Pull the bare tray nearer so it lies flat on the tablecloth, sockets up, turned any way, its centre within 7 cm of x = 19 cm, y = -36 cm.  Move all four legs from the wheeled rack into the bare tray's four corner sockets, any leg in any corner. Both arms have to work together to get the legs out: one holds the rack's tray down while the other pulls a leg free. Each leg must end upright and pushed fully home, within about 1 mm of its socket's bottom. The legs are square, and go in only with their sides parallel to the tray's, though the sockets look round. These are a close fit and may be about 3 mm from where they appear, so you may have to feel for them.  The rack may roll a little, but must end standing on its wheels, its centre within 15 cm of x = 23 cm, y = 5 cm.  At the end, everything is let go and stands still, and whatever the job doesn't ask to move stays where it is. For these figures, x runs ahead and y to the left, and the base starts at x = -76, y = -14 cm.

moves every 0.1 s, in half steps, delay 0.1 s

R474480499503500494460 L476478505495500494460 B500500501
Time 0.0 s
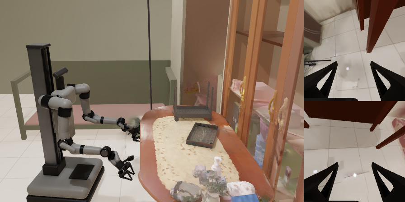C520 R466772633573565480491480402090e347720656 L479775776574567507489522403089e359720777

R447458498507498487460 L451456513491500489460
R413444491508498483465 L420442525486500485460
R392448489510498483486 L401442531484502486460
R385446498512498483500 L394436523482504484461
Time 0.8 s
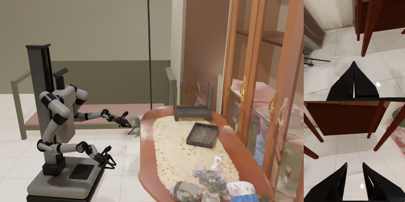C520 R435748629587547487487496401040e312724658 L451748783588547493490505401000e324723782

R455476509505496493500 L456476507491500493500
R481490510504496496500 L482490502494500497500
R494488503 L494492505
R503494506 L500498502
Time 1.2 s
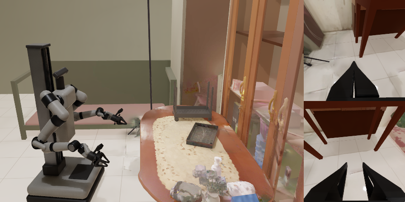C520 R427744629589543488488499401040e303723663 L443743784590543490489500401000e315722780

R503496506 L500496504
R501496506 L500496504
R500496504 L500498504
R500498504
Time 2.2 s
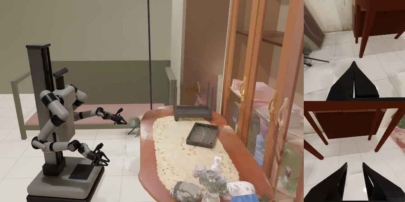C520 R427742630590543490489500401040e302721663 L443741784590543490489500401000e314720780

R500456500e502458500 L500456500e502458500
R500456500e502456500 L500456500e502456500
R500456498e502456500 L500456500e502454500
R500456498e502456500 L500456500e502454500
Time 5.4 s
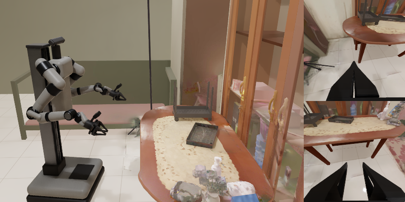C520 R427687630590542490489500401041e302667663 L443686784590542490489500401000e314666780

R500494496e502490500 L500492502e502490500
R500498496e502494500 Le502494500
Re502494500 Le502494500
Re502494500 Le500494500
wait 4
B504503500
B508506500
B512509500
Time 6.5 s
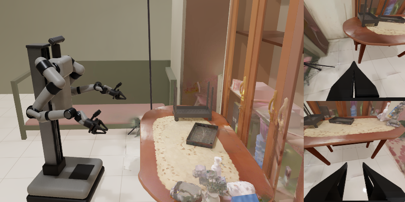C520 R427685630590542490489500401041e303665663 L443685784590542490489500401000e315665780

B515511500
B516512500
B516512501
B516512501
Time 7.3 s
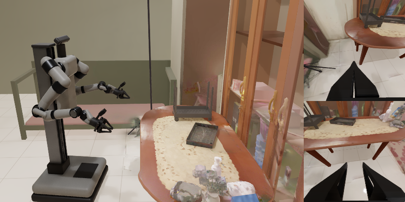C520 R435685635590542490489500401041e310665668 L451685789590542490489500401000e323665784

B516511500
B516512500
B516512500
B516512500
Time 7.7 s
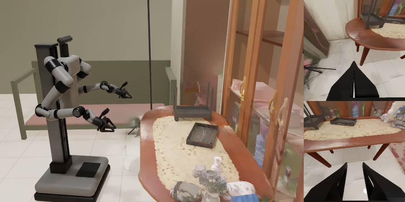C520 R440685637590542490489500401041e315665670 L456685791590542490489500401000e327665787

B516512500
B516512500
B516511500
B516511500
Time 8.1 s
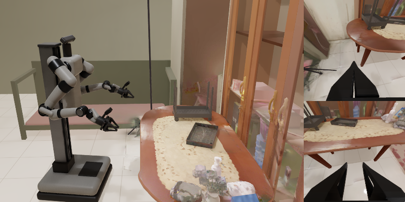C520 R444685640590542490489500401041e319665672 L460685794590542490489500401000e331665789

B516511500
B516512500
B516512500
B516512500
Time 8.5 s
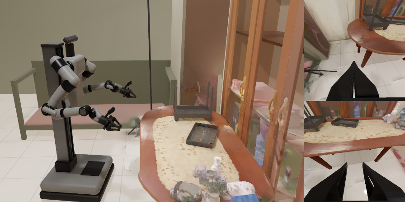C520 R448685642590542490489500401041e323665675 L464685796590542490489500401000e336665792

B516512500
B516512500
B516512500
B516511500
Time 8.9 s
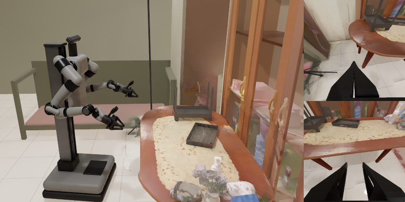C520 R453685645590542490489500401041e328665678 L469685799590542490489500401000e340665795

B516511500
B516511500
B516512500
B516512500
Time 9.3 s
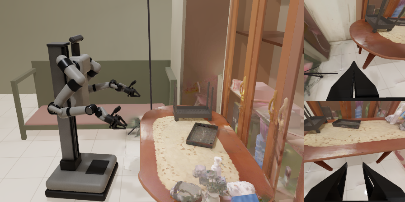C520 R458685647590542490489500401041e333665680 L474685801590542490489500401000e345665797

B516512500
B517512500
B517512500
B516512500
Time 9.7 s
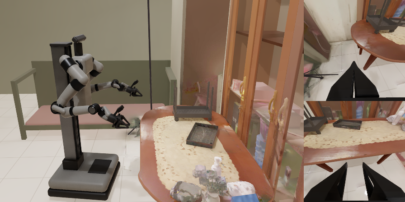C520 R461685650590542490489500401041e337665682 L477685804590542490489500401000e349665799

B516511500
B516511500
B516511500
B516512500
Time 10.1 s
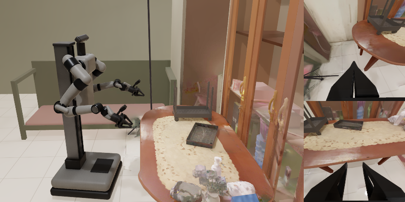C520 R466685652590542490489500401041e341665685 L482685806590542490489500401000e353665802

B516512500
B516512500
B516512500
B516512500
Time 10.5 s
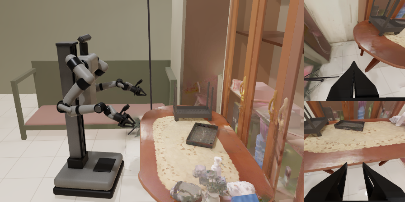C520 R471685655590542490489500401041e346665688 L487685809590542490489500401000e358665804

B516511501
B516511500
B516511500
B516512500
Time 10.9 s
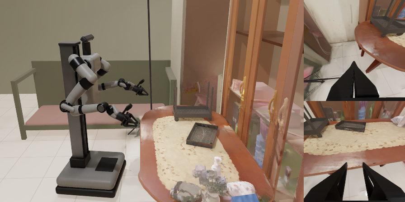C520 R474685657590542490489500401041e350665690 L491685811590542490489500401000e362665807

B516512500
B517512500
B517512500
B517512500
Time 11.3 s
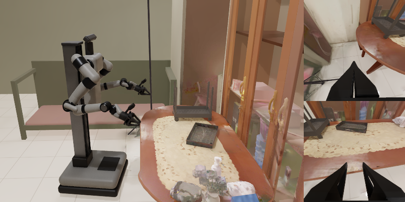C520 R479685660590542490489500401041e354665692 L495685813590542490489500401000e366665809

B516512500
B516512500
B516511500
B516511500
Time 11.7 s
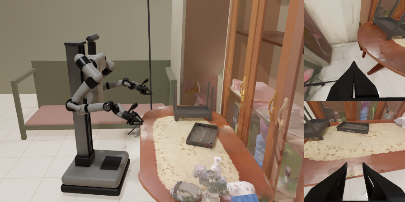C520 R484685662590542490489500401041e359665695 L500685816590542490489500401000e371665812

B516511500
B516512500
B516512500
B516512500
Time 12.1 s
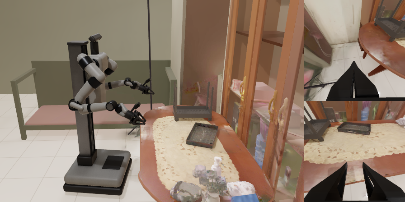C520 R488685664590542490489500401041e363665697 L504685818590542490489500401000e375665814

B516512500
B516512501
B516511500
B516511500
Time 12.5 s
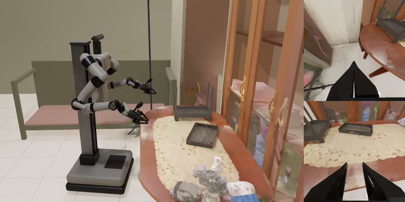C520 R492685667590542490489500401041e367665700 L508685821590542490489500401000e379665816

B516511500
B516512500
B516512500
B516512500
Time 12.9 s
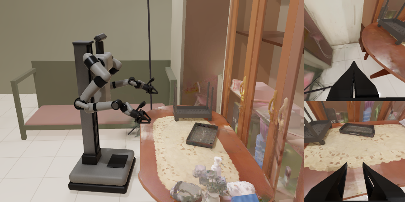C520 R496685669590542490489500401041e371665702 L512685823590542490489500401000e383665819

B516512500
B516512500
B516512500
B516511500
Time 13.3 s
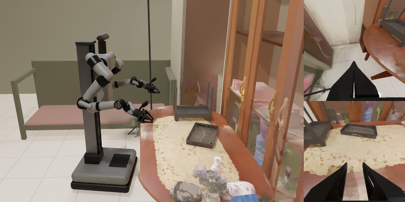C520 R501685672590542490489500401041e376665705 L517685826590542490489500401000e388665821

B517511500
B516511500
B516512500
B516512501
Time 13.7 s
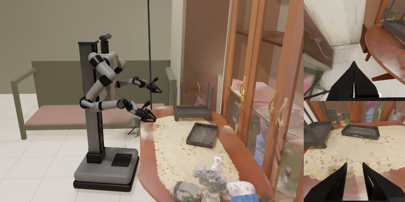C520 R505685674590542490489500401041e380665707 L521685828590542490489500401000e392665824

B516512500
B516512500
B517512500
B517512500
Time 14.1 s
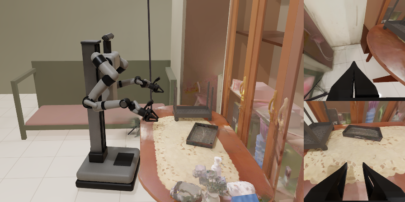C520 R510685677590542490489500401041e385665710 L526685831590542490489500401000e397665827

B517511500
B516511500
B516511500
B516512500
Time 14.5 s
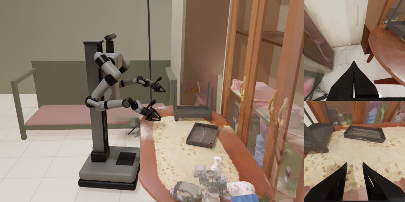C520 R514685679590542490489500401041e389665712 L530685833590542490489500401000e401665829

B516512500
B516512500
B516512500
B516512500
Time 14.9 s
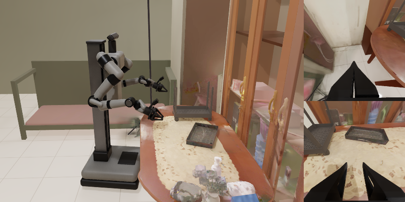C520 R519685682590542490489500401041e394665715 L535685836590542490489500401000e406665831

B516512500
B516511500
B516511500
B516511500
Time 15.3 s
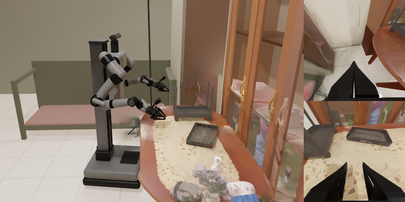C520 R523685685590542490489500401041e398665717 L539685838590542490489500401000e410665834

B516512500
B516512500
B516512500
B512509500
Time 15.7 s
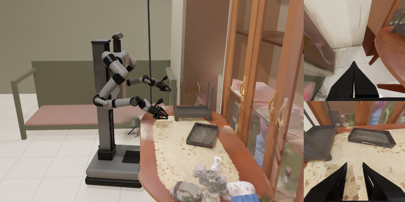C520 R527685687590542490489500401041e402665719 L543685841590542490489500401000e414665836

B508506500
B505503500
hold
hold
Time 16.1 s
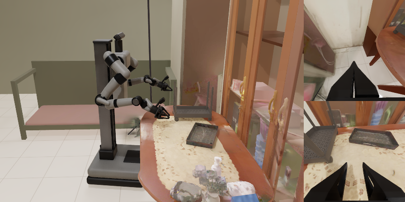C520 R529685688590542490489500401041e405665720 L545685842590542490489500401000e416665837

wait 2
R532492501502500502500
R564488499
R606478497500500504500
R624476491499502506500
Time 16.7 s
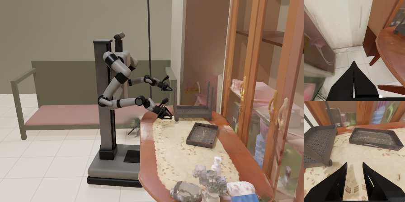C520 R537686688589545491489502401041e413666718 L545685842590542490489500401000e417665837

R633486488502504516500
R633492486502508522500
R634496496503508526500
R633496506503508526500
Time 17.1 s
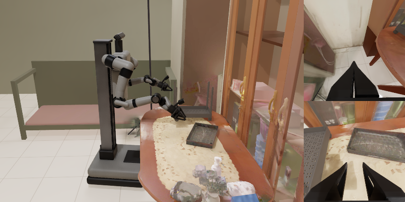C520 R564689686579560488484501401041e445663711 L545685842590542490489500401000e417665837

R618492514504506522500
R603488519504504516500
R576486518501502510500
R556490516501502506500
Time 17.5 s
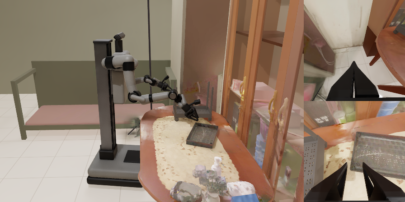C520 R583690688569571487480501402041e468653712 L545685842590542490489500401000e417665837

R531488509
R511496507
R506492503
R504494502
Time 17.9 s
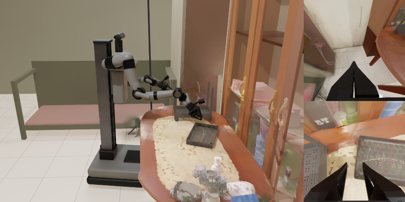C520 R587689689568572486479501402041e474649714 L545685842590542490489500401000e417665837

R502496502
R502496502
R502496502
R502496502
hold
R512514497
R523530494
R522542496
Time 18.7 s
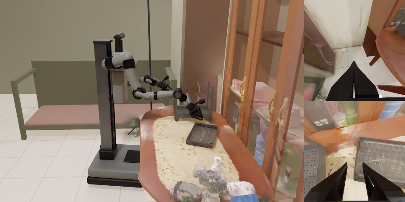C520 R588691688568571485479500402041e475648714 L545685842590542490489500401000e417665837

R522530500
R518524500
R512526503 Le500492516
R506514501502498500460 Le500492516
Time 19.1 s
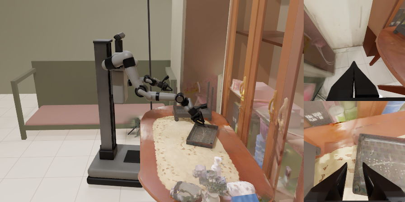C520 R591699688568572485479499402041e479644715 L545685842590542490489499401000e417665838

R504502502504500500460
R504492500502500498474
R506490501502498498487
R504494502502498500487
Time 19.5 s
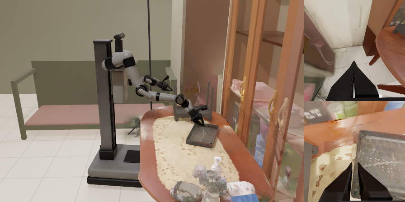C520 R591701688568572485479500402014e480643715 L545685842590543490489500401000e417664839

R504494500502500500487
R487492487502510498490 L511494475502512502500
R467494473500520498490 L521490450503524506500
R443498458500532500490 L533480416505540508500
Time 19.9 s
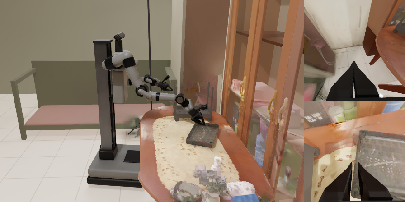C520 R591697685569570481474500404014e478646717 L547684839589544485483501401000e420663843

R423518454503536506490 L540478397507548509500
R423520454503536506490e471542551 L543476393509552511500
R433510455500532504490e482532558 L544476397509550511500e604458574
R453508477502522502490 L544474401511550509500e613448567
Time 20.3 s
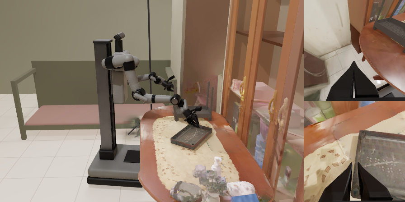C520 R578699676562571467453500412014e473653721 L554681820578550462455502411000e432660853

R471504489502516500490 L542474401509550509500
R483502492500510502490 L544472403509550509500
R489502493e509496527 L546470405511550509500
R494500497e511494529 L546470405511548507500
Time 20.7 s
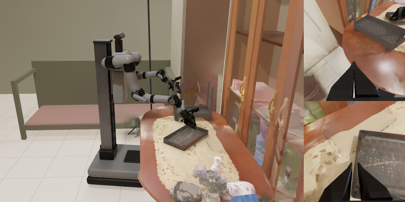C520 R573700672558571461445500417014e472655727 L563678796552558438423500436000e458648860

R499502506 L546468405511548507500
R501500510 L542472405509546505500
L540466405506542499500
Re508494519 L534474416506536499500
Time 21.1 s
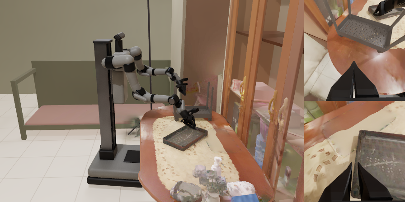C520 R573700673558572462445501417014e473655731 L570676779528565430407500463000e478639856

Re510492523 L524484421504534500500
R500500504 L516488442502524500500
R502498502 L510488457502516500500
L502492476502510500500
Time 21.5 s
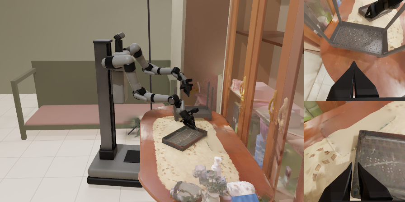C520 R572701673558572462445500417014e474654732 L574674769517567427403500477000e488634848

L499496486
L495500494
L495502494
L495500494
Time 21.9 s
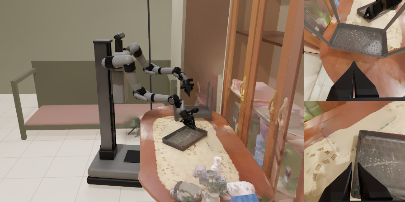C520 R572701673558572462445500417014e474654733 L575674768515567427402500480000e489633846

L495500494
L496498496
hold
hold
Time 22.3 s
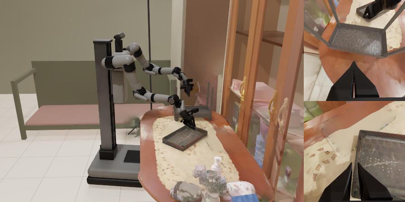C520 R573700673558572462445500417014e474654732 L574674767514567427402500481000e489633846

hold
R498498500500490500490
R494498499500482500490
R487498495498478500490
R483504494498478502490
R486510497500486502490
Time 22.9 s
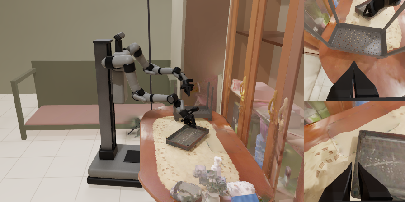C520 R573698673564571470457501410014e471656729 L574674767514567427402500481000e489633846

R492506499
R496502502
R498500504
R500498504
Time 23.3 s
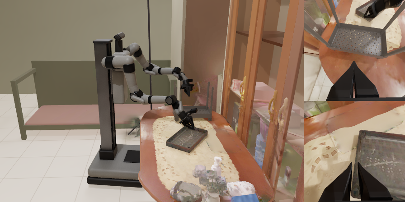C520 R571700672563572471458501409014e469658727 L574674767514567427402500481000e489633846

hold
hold
hold
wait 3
R500498500500500500527
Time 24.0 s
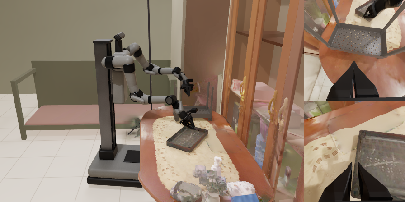C520 R571700672564572472459501409014e469658727 L574674767514567427402500481000e489633846

R500498500500500500527
R500498500500500500523
R498500502500500500505
R498502500
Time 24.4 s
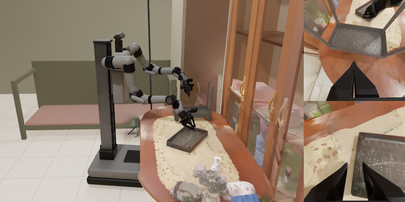C520 R571699672564571472459501409040e469658727 L574674767514567427402500481000e489633846

hold
hold
R498484500 L502508476
R498466500 L503516451
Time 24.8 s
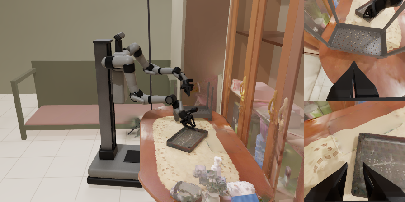C520 R571699672564571472459501409040e468658726 L574674767514567427402500481000e490633845

R487434509498484498500 L502524421
R472416521498468496500 L505526409
R456414523497458492500 L502528405
R446432524497452494500 L500528403498502500500
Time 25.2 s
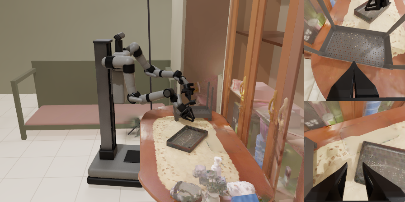C520 R569681677572567485477502403040e461659718 L574681750513568428402499481000e493636834

R447444528496450496500 L495526416
R453442531495450494500 L491520429
R455442529497450494500 L484520441
R457444527499450494500 L479526448
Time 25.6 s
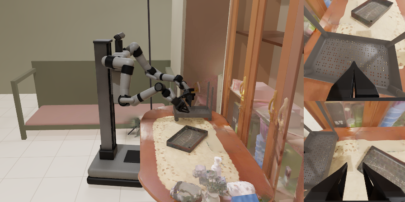C520 R559669684576564512514502401040e447659703 L573686736513568427402500483000e495638823

R463446530499448492500 L475532454
R465446532499448492500 L475528456
R467452532501450494500 L483524468
R469454531503450494500 L490520481
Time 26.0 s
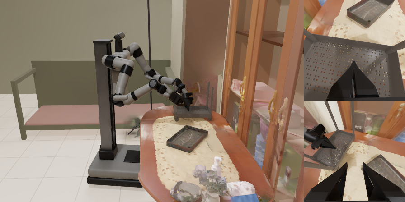C520 R553659690572559537545501411040e439654693 L568691729512568427402499483000e494640819

R471458531503448494500 L497520494
R473462527505450493500 L500520498
R477464527505450493500 L496520500
R479462526505450493500e508454463 L494518503
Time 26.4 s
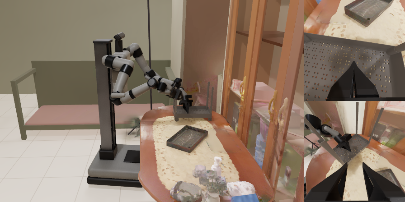C520 R547651698556553563574501433040e437648686 L567695727512567427401499483000e493641817

R485462528506450495500e516446458 L493520507
R485466528506450495500 L491526509
R489472527508450495500 L491524509
R491474525508450495500e539440470 L491522511
